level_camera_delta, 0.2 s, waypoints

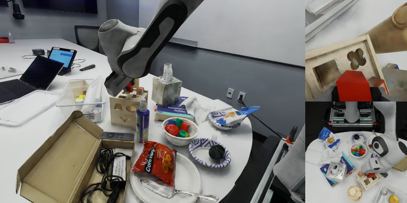R -88 275 698, 17 88 45, 53 -47 71, 32. Camera 459, 3 44 90, 100 -6 0

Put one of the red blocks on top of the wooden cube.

R492514509499498501493
